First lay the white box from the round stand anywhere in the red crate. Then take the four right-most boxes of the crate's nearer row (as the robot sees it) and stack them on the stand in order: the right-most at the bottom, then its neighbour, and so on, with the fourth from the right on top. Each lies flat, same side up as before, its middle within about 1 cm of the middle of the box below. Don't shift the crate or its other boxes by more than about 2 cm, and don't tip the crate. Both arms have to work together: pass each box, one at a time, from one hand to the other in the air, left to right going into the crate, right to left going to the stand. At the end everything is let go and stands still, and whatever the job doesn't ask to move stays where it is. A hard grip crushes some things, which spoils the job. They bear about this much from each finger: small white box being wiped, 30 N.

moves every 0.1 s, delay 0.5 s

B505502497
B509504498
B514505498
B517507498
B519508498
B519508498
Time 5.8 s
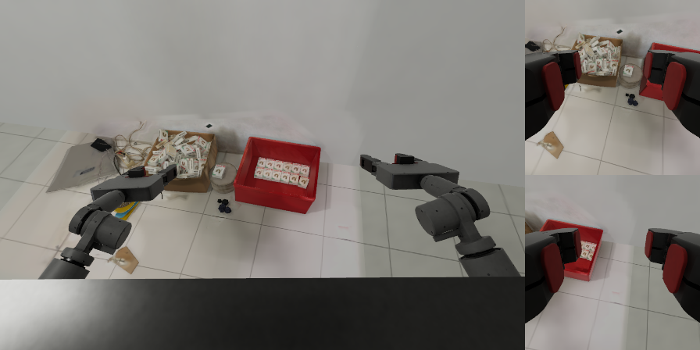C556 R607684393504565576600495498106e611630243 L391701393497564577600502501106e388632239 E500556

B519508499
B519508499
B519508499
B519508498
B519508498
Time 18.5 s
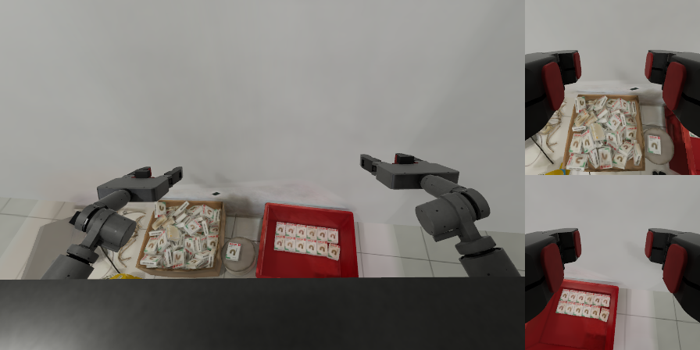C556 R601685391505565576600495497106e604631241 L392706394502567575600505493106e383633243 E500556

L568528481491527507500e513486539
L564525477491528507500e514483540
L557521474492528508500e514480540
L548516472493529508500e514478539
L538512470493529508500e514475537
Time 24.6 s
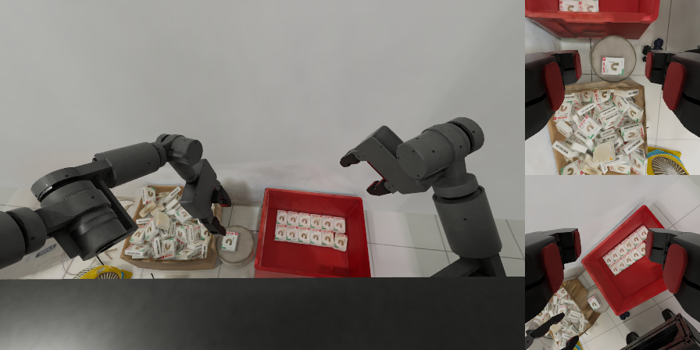C556 R581677370501590544565533432106e597623272 L458735358521598498485501401106e416591304 E500556

R492511494497505505500e505511508 L499514500
R491510493497505505500e508508506 L499513500
R492512493497505504500 L499514501
R492510494497506504500 L499513501
R492511494497506505500 L499514500
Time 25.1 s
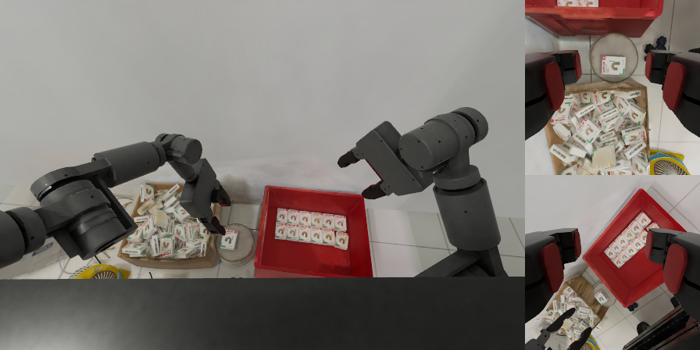C555 R579676369497592539556534424106e597621277 L459735361521598498485501401106e417591306 E500556

R492510493497505505500e507507501 L499513500
R492510493497505504500e508509505 L499512500
R493512494497505504500e504508501 L499514501
R492510494497505505500 L499513501
R491511493497505505500e501509500 L499514500
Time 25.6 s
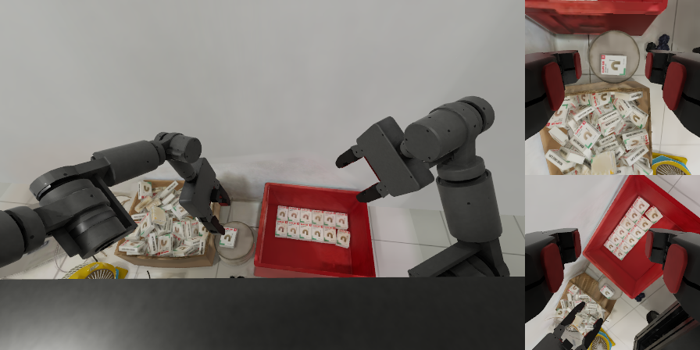C556 R573676362493594535545534418106e595621277 L457736357520598498485501401106e415593302 E500556

R492510493497506504500 L500512500
R492512493497506504500e502510499 L499514500
R492510494497505505500 L499513500
R492511493497505505500e503510499 L499514501
R492509493497505504500 L499512501
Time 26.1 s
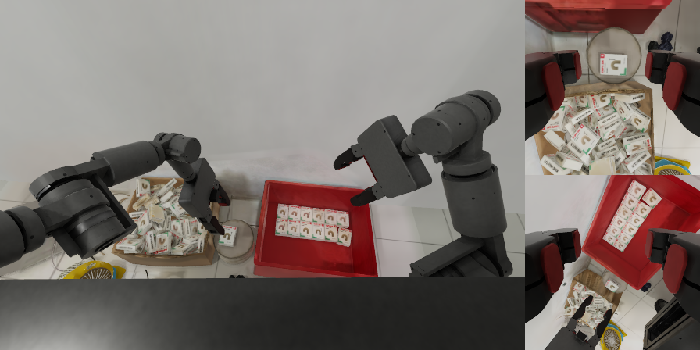C556 R568675361488595530535532412106e597619282 L456736358521598498486501401106e415593303 E500556

R492511493497505504500e502510498 L499514501
R492510493497505505500 L499513500
R491512493497505505500e502512497 L500514500
R492511493497506504500 L499513500
R492511494497505504500e503511497 L499514500
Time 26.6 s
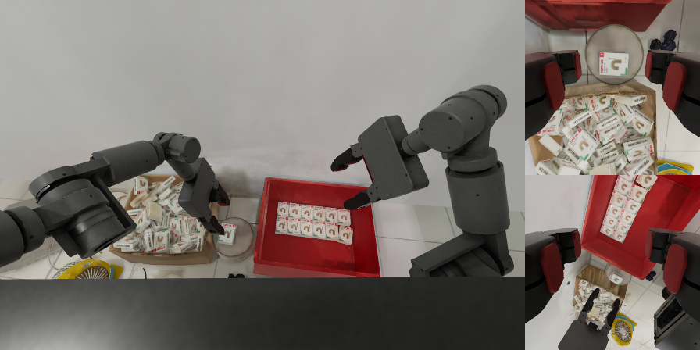C556 R567679357483595526522530407106e599624283 L459742360521598498485501401106e417598305 E500556

R493510494497505505500 L500512501
R491511494497505505500e503512496 L499514501
R492510493497506504500 L499513500
R492511493497506504500e502517500 L499514501
R492510493497505505500 L499512501
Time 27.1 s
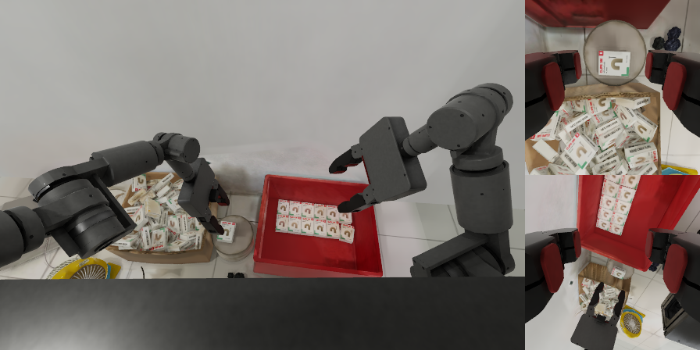C555 R563670356478595523512526404106e601616286 L459734362521598498486501401106e418590306 E500556

R491511493497505505500 L499514501
R492510493497505505500 L499513500
R491512493497505505500e506518499 L499514500
R491511493497506504500e509514497 L499513500
R492511494498505504500 L499514501
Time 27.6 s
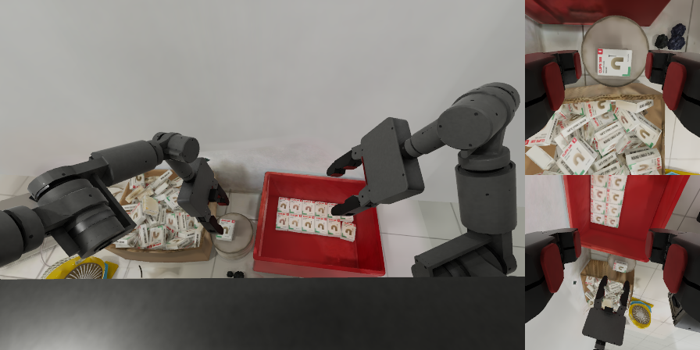C556 R552667347472594520500521402106e595614280 L452732357521598499485502401106e411589302 E500556

R492510493497505504500 L499512501
R493511493497505504500 L499513501
R493509494497505504500e507514498 L499511500
R494510495498504504500e511511494 L500512500
R495507495498504503500 L500509500
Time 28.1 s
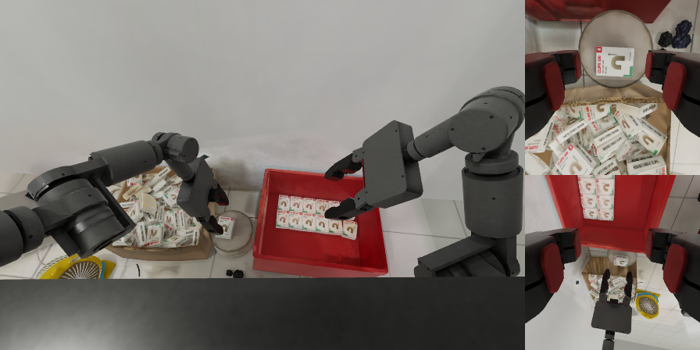C555 R552668347466592519488515402106e600617282 L455734361521598498485502401106e414590305 E500556

R495508495498503503500e503510496 L499510501
R496505497499502503500 L499506501
R496505497499502502500 L500506500
R496506497498503502500e504507498 L499507500
R496505497498503502500 L500506500
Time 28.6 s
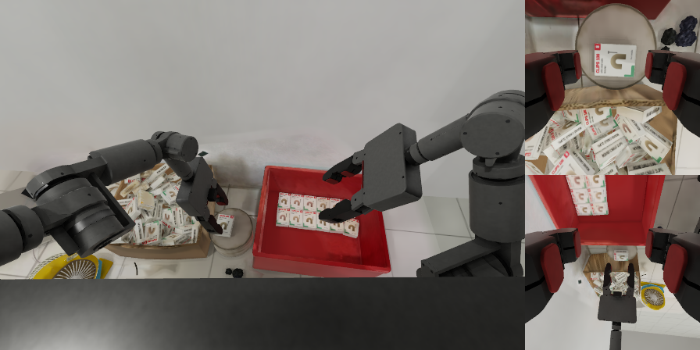C556 R550668343461590517480510402106e604620281 L456736358520598499487501401106e416592302 E500556

R497504498499502502500 L500506500
R497504498499502501500 L499505500
R497505498499502501500e504507499 L500505500
R498503498499502502500e507504497 L500504500
R498503497 L500504500
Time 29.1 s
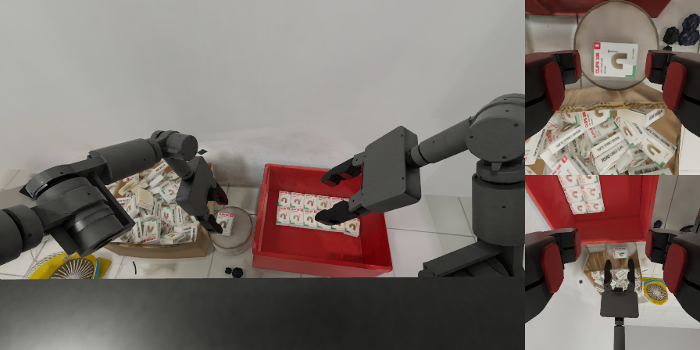C556 R542668342458589517474506404106e598621280 L450735360521598498486501401106e409592305 E500556

R498503498499501501500 L500504500
R498503498499502501500 L500504500
R497503498 L500504500
R497504498499502502500 L499504501
R497504498e505507499 L499505501
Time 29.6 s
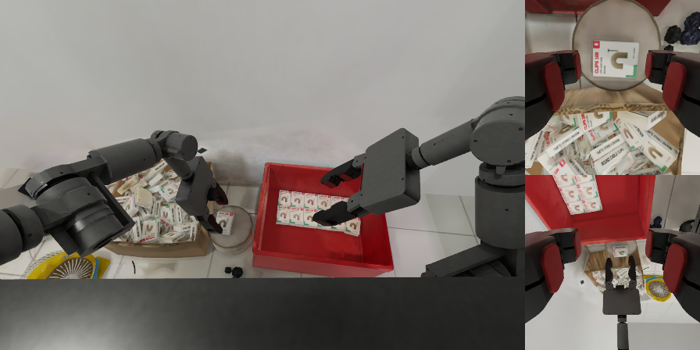C556 R546666336456588517471503404106e605619274 L456733355521598498486501401106e415590300 E500556

R498504498499502501500e506503497 L500504500
R498504498499502501500 L500504500
R499502499 L500503500
hold
hold
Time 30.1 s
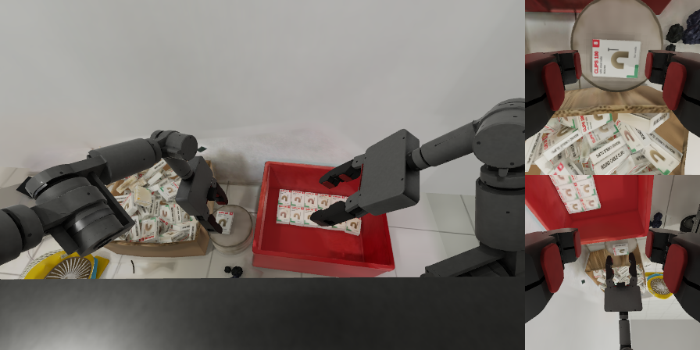C555 R546666340454587517468502405106e606621278 L457735360520598498486501401106e417592305 E500556

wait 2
L503506498
L506511497
Re500504503 L506513498e503510497
L504508497
L501509499
R500498499 L500512500
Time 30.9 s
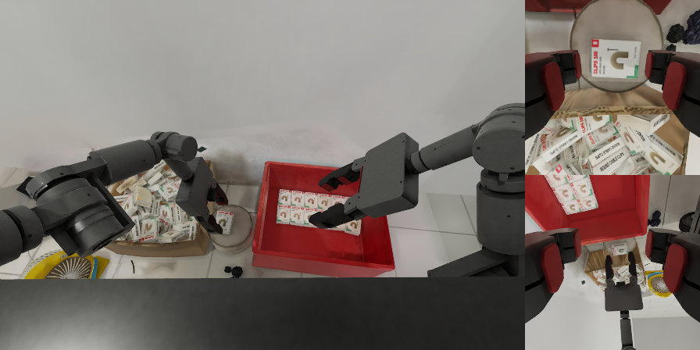C555 R546667339454587517466500406106e608622277 L457736360521598499486502401106e417593304 E500556

L500512500
Re497504508 L501510501
L500512501
R500496500 L500511500
R500497500 L500509500
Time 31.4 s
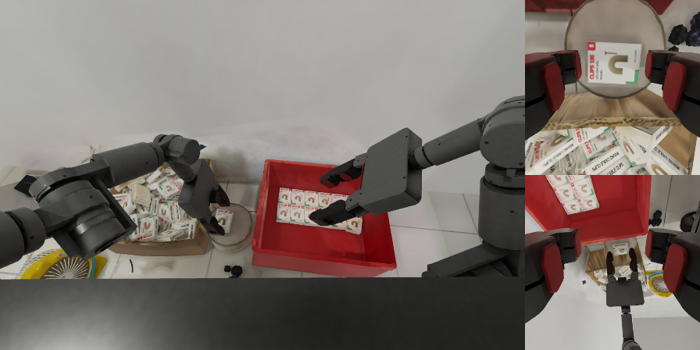C556 R543662341454587517466500406106e604619281 L456736361521598499486502401106e414592306 E500556

R500496499 L500503500
R500495500
R500496500 L500500500499499500493
R500498500 L500501500499499500493
L500501501499500500487
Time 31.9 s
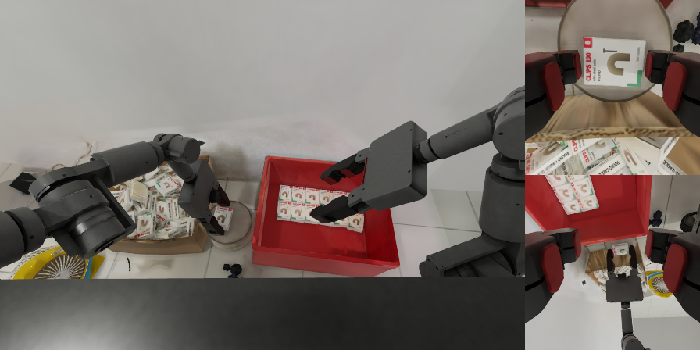C556 R543655335454587517466500406106e603615278 L456733355521598498486501401106e415589300 E500556

L500500501499500500487
Re501498495 L500501500500500500487e500498498
Re502495494 L500499499500500500493e500495498
R501497500e500494496 L500497500500500500487
R500497501e500496497 L500498501500500500487
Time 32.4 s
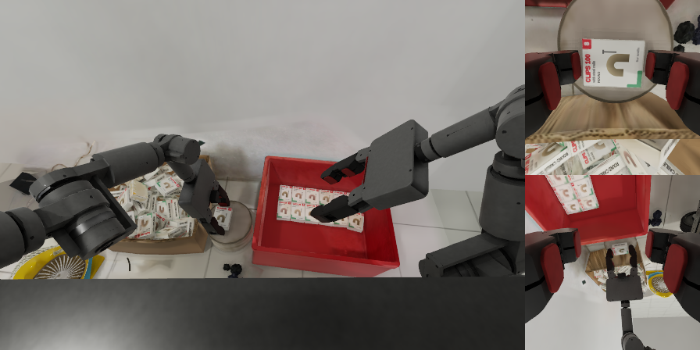C556 R543654335454587517466500406106e603615279 L457734355521598498486501401095e415590300 E500556

Re500497496 L500499500500500500487
Re500497495 L500499500500500500493
Re500497495 L500500500500500500493
Re501497495 L499495500500500500493
Re500497495 L498490500
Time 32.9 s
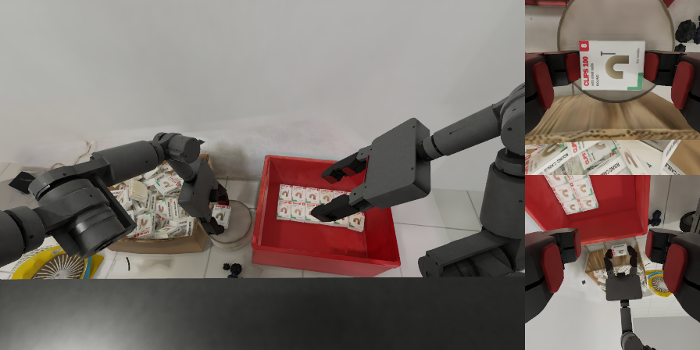C556 R543653335454587517466500406106e603614280 L456733355521598498486501401072e415589300 E500556

Re502493488 L499486501
L499484500
Re503493487 L500485500
L500483500e492493499
R500504500e500499492 L501489501e475514494
R500503499 L496496500e480511498
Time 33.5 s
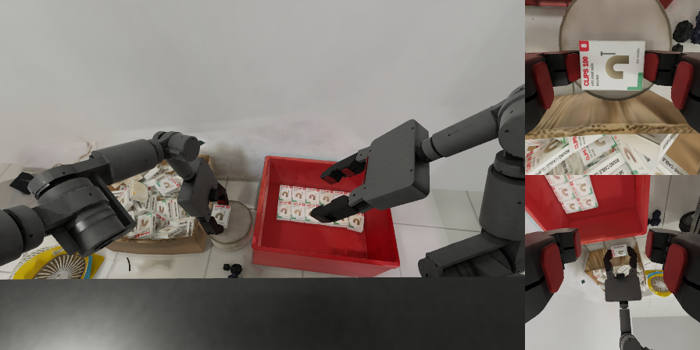C556 R543654335453587517466500406106e603614279 L456731355521598498486501401072e415588300 E500556

R501506500 L497503495
R500505500 L499502498
R500504500
R500502500
hold
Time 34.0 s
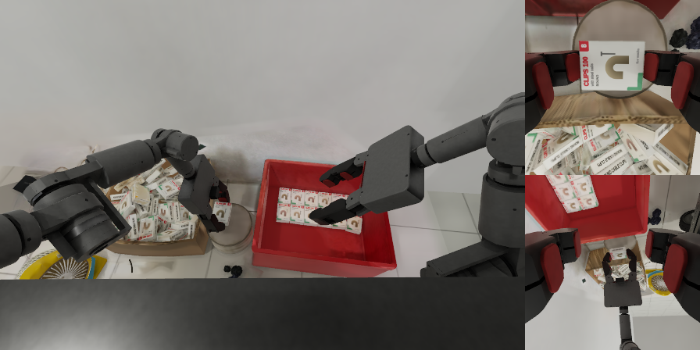C556 R542660341453587517466500406106e603618282 L456731363521598499486502401072e410593305 E500556

hold
hold
L502499500e500501500
L508495499499496500490e500502499
L515491497498493499490e499503498
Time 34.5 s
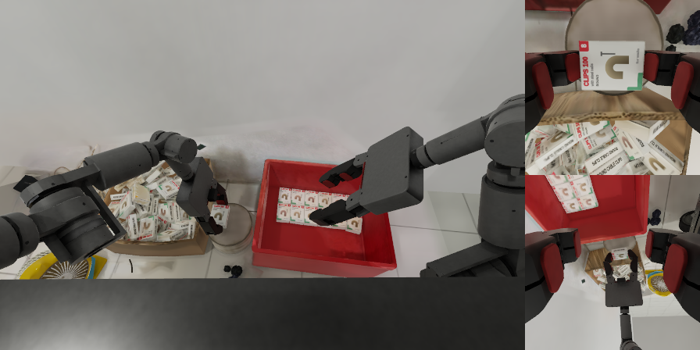C556 R542660341453587517466500406106e603618281 L455732361520598498486501401072e408594305 E500556

L521487496497490498490e498505498
L524483495496487497490e498506497
L527480495496485497490e497507497
L527477495496484498490e497507496
L526475494496484498490e498506496
L523474495496483498490e498507496
L520474495495483498490e499506496
L517476496496484498490e499505497
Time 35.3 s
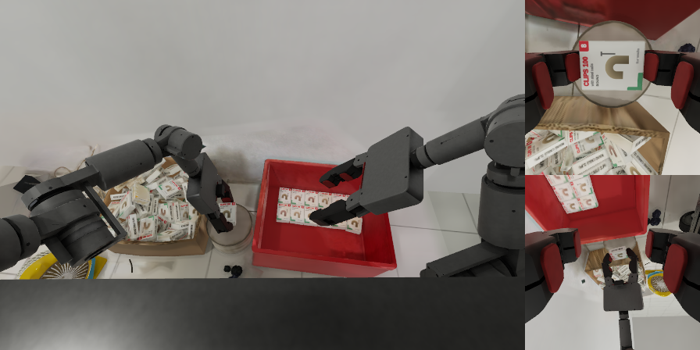C556 R542661341453587517466500406106e603618281 L465725360524597498504497400072e408596304 E500556

L513478497497486498490e497506496
L512482497497488498490e499505497
L507487497497491499490e500503498
L503492499499494500490e499502499
L501497500e499502499
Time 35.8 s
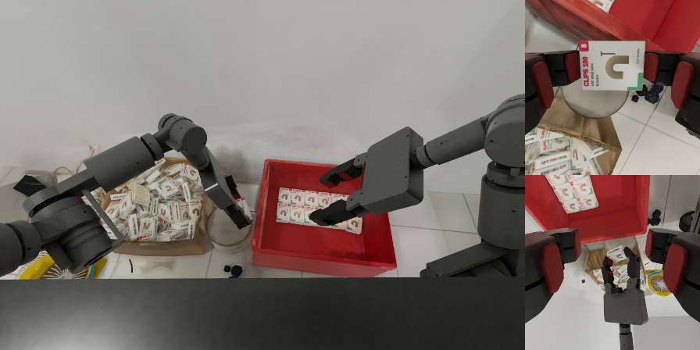C556 R542661341453587517466500406106e603618281 L478711357529596498534488407072e407599302 E500556

hold
hold
hold
hold
L502501499500499500490e501501499
